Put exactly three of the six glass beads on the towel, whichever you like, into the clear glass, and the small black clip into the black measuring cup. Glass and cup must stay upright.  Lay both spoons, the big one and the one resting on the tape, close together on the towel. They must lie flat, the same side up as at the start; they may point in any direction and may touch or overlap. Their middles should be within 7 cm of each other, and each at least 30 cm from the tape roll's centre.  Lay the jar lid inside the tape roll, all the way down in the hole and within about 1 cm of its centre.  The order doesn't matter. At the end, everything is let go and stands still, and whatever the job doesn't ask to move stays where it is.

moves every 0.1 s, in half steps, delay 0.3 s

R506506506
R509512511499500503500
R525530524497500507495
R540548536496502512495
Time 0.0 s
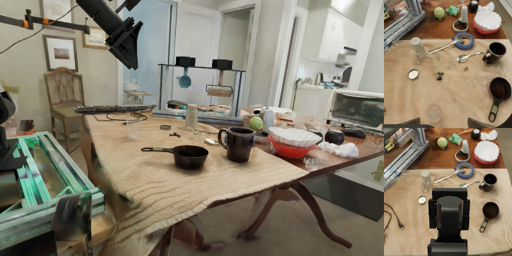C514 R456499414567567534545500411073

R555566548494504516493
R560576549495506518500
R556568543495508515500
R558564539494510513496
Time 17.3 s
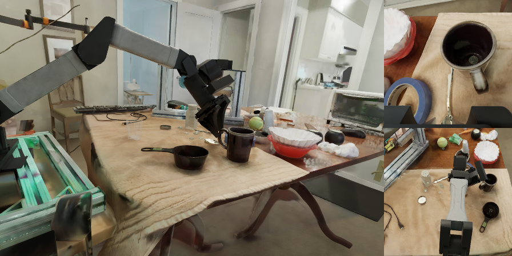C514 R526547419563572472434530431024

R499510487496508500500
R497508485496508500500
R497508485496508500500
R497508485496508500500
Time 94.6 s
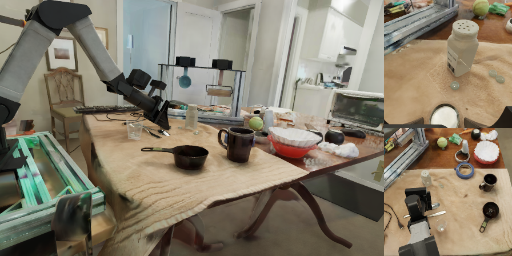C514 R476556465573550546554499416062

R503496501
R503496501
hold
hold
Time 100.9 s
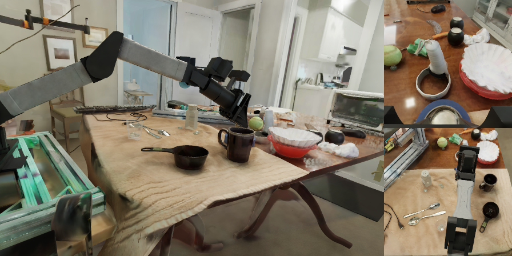C514 R548541432584547528532500405042

R502514503
R502504503
R502496503
R504494502
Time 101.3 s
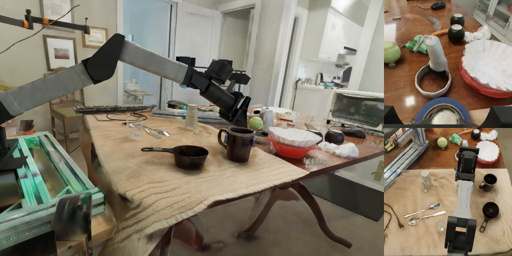C514 R547544432583548528532500405042

R504494502
R504494502
R504494502
R504494502
R503496501
hold
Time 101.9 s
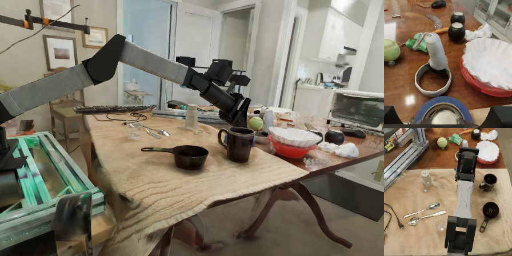C514 R548544433583548528532500405042

hold
hold
hold
hold
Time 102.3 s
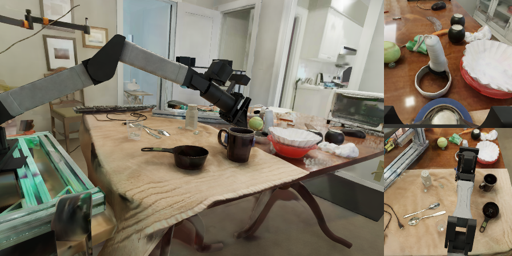C514 R548544433583547528532500405042

R498506501
R499510503
R499520503499500503500
R498530501
R496536500497500507500
R496534500497500507500
R496526498
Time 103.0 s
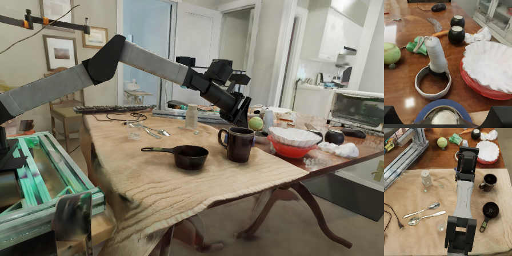C514 R548545433584547528532500405042

R498518497
R498512497
R497510499
R497510499
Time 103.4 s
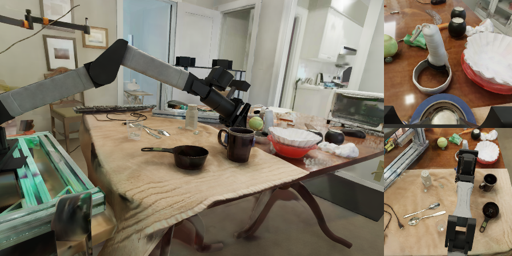C514 R548549433582549528532500405042

R497512499
R496512498498502504514
R496510498498502504512
R499486498500502500508
R501460497501502494500
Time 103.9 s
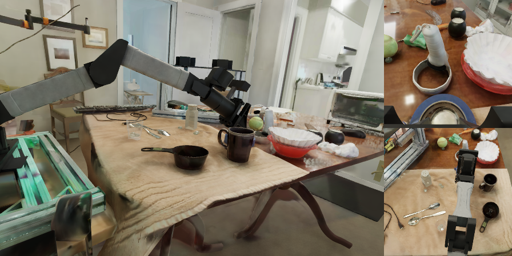C514 R548549433583549528532500405045

R501426497503502491500
R499396498505502485500
R486378493505502485500
R471360488505502482500
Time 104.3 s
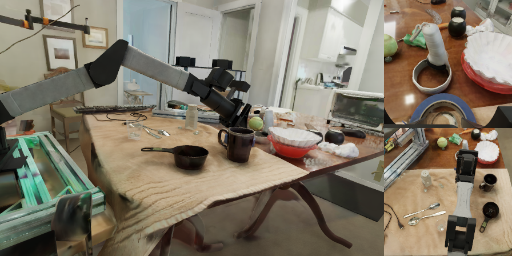C514 R548549433583549528532500405053

R465364487505502482500
R471378488505502482500
R476402489505502485500
R483430492504502488500
R483446492502502492500
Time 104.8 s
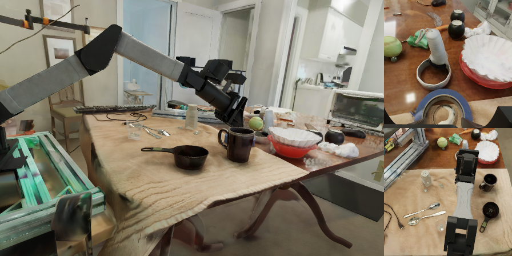C514 R543540431583548528532500405053

R483446492503502493500
R480438491503502493500
R480426491503502491500
R483422492504502488500
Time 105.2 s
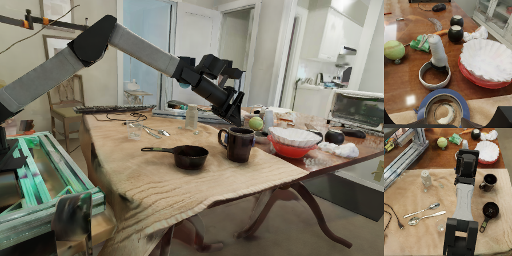C514 R540541430583549528532500405053

R487424494504502488500
R492428495504502488500
R495432496502502489500
R495434496503502491500
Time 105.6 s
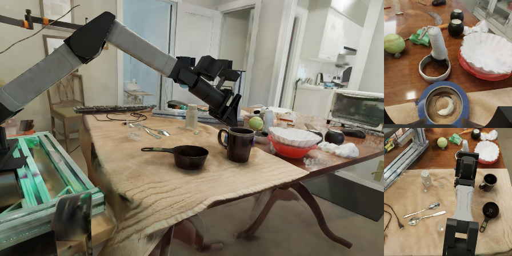C514 R537541429582550528532500405053

R495432496503502491500
R495434496503502491500
R495434496503502491500
R496436498503502491500
R499450498502500492500
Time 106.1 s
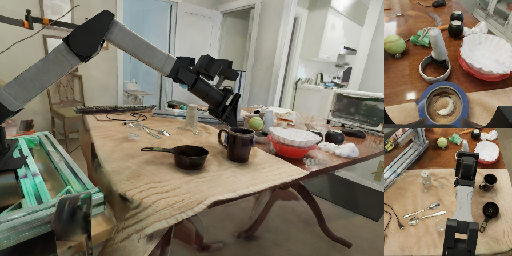C514 R537540429583549528532500405053

R499474498
hold
R497518499
R497520499
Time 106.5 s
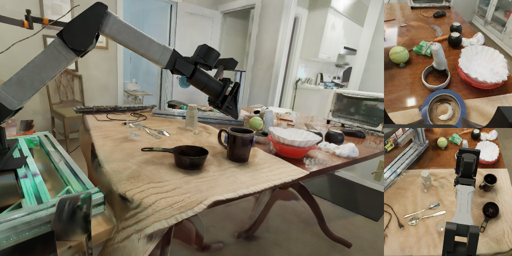C514 R537530429585544529532500405053

R499516498
R500512500
R500512500
R500512500
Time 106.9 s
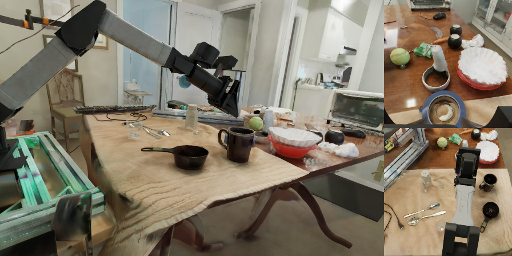C514 R537531429585544529532500405053

R500512500
R500512500
R500512500
R500512500
R500512500
R500510500
R500510500
R500510500
R500510500
R500510500
R500510500
R500510500
R500506500
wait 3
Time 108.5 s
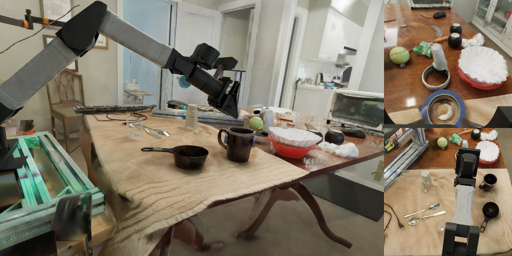C514 R537532429585545529532499405053

hold
hold
hold
hold
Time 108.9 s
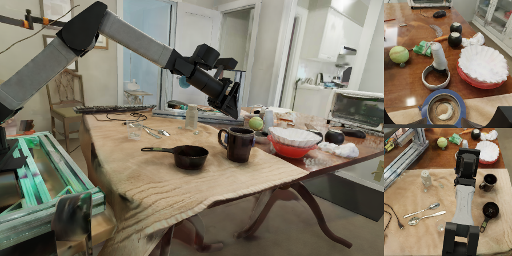C514 R537532429585545529532499405053

done
